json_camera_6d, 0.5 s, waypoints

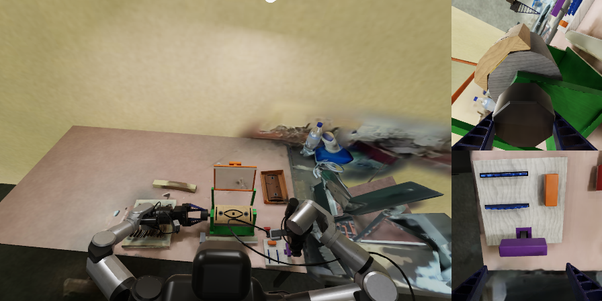R 292 426 942, -3 69 72, 3 -72 69, 80. L -112 323 1040, 100 2 0, -2 95 33, 54. Camera 1077, 3 -70 -71
{"right": {"position": [0.292, 0.426, 0.942], "rotation": [-0.999, -0.039, 0.000, 0.028, -0.719, 0.695], "gripper": 0.080}, "left": {"position": [-0.112, 0.323, 1.040], "rotation": [-0.004, 0.326, -0.945, -0.023, 0.945, 0.326], "gripper": 0.054}}

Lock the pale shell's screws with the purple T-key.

{"right": {"position": [0.297, 0.433, 0.944], "rotation": [-0.999, -0.042, -0.003, 0.028, -0.710, 0.704], "gripper": 0.080}, "left": {"position": [-0.112, 0.323, 1.040], "rotation": [-0.004, 0.327, -0.945, -0.024, 0.945, 0.327], "gripper": 0.030}}
